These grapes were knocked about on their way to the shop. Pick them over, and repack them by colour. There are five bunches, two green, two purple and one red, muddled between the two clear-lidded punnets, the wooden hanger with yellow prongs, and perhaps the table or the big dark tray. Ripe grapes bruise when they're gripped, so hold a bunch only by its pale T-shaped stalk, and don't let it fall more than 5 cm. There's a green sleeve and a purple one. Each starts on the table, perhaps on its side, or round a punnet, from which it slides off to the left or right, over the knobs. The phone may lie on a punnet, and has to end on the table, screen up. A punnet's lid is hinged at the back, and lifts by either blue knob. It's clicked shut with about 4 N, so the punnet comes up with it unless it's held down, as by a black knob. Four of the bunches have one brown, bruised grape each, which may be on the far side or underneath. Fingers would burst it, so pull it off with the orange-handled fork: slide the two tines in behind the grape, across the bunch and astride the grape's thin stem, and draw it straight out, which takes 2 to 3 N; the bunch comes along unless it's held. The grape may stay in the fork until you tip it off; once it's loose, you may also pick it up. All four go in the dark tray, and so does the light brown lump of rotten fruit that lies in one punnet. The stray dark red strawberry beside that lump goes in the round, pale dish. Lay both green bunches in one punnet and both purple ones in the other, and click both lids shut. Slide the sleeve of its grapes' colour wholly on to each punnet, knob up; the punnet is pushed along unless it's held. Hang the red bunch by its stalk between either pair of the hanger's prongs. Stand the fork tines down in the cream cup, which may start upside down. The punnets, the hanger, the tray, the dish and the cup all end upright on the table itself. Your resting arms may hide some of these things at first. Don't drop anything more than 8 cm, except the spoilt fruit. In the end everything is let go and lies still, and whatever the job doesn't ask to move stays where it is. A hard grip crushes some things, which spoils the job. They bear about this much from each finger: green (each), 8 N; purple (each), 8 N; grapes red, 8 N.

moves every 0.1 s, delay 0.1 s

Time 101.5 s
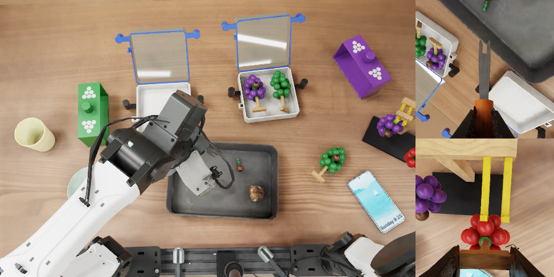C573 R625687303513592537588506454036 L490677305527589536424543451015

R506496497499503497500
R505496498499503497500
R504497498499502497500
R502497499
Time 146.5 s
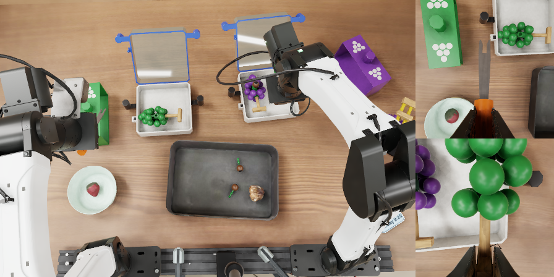C573 R548702343516596521598481510011 L439672306511593535599488501015

R501507501
R501503502
hold
hold
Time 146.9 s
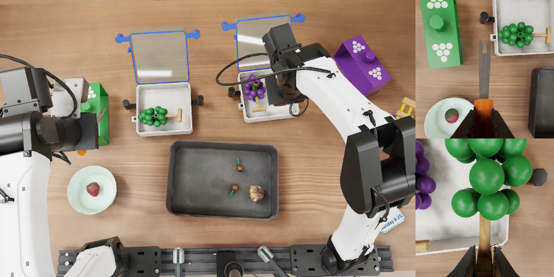C573 R548704343518597519597480510011 L439672306511593535599488501015

hold
R499499502
R499499501
R499498501
R499498501
hold
hold
R499498501
R500498501
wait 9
R498474501502500501500
R495448502505499502500
R485444504507492502500
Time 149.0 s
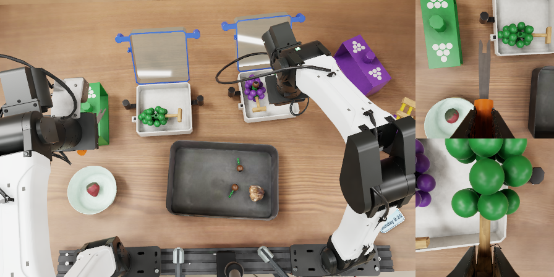C573 R548700343519597517597479510011 L439672306511593535599488501015

R475449503508485501500
R465474503505477499500
R460497505502473497500
R459505505501472497500
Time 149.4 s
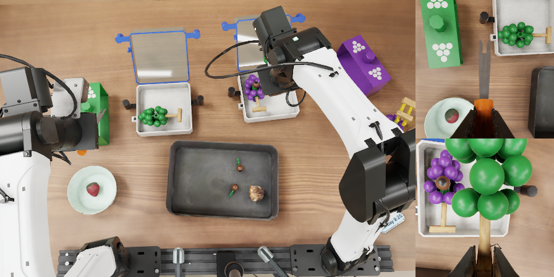C573 R538689345514595527594479526011 L439672306511593535599488501015

R459507505500472497500
R459508502500471497500
R458507502500470498500
R457506502500470498500
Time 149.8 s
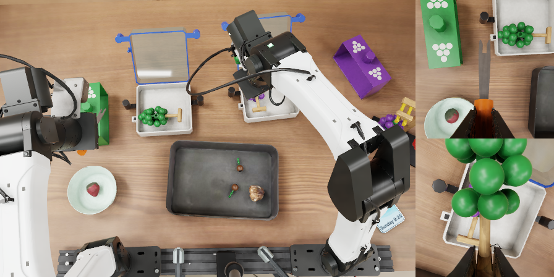C573 R524690346508594533583476550011 L439672306511593535599488501015

R457506502500470498500
R457507502500470497500
R457507501500470497500
R457507501500470498500
